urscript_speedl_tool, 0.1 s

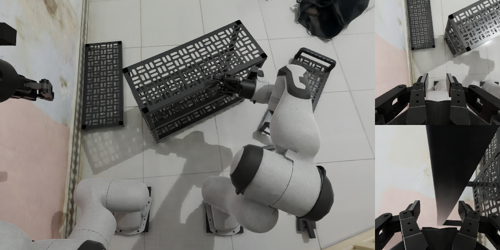R 106 794 472, -98 -2 21, -2 100 4, 60. L -316 444 232, 0 96 28, 100 0 0, 30. Camera 1190, 1 94 35, 100 -1 0

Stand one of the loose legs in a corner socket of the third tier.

speedl(in_tool([-0.100, -0.007, 0.013, 0.02, -0.39, 0.03]), a=5) # right
rq_move(76) # right
speedl(in_tool([0.000, 0.000, 0.000, 0.00, 0.00, 0.00]), a=5) # left
rq_move(166) # left
